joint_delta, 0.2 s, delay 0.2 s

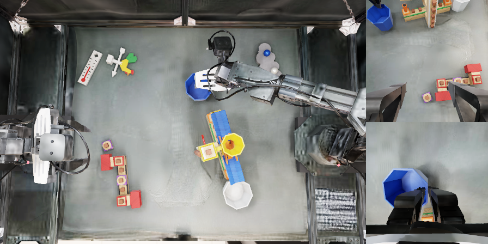R joints -25 11 16 -6 50 65, 189 -88 88, 16 15 -98, 8 -99 -13, 3. L joints -5 -48 38 4 64 -7, -6 236 271, 0 -57 -82, -100 -1 0, 58. Camera -8 10 864, 10 -1 -100, 1 -100 1

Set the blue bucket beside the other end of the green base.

R487455571534464346497 L500500500500500500501
